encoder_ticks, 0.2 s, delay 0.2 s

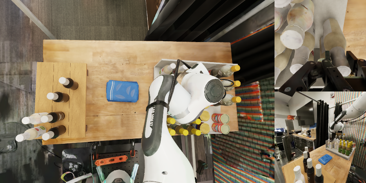R joints 9 10 -37 -118 22 138 -39, 579 -260 194, 26 1 -96, 4 100 2, 29. Camera 452 7 912, 8 -14 -99, -2 -99 14
2155,2163,1630,711,2297,3620,1605,29

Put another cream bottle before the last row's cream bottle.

2151,2178,1631,723,2300,3618,1607,0
